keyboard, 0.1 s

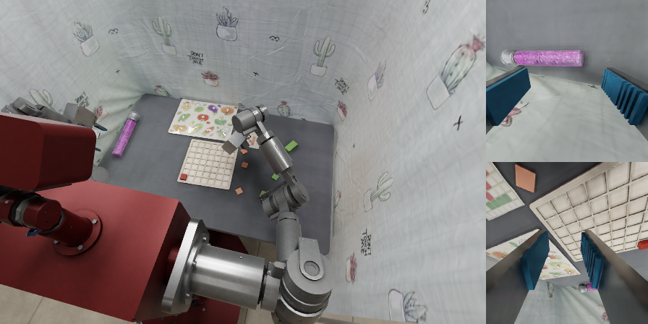R -52 812 557, -35 90 25, -58 1 -82, 33. L -555 761 548, 7 94 32, -19 33 -93, 74. Camera 910, 0 86 50, 100 0 0

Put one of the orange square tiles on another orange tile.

R> d4 f3 w2 e1 x1
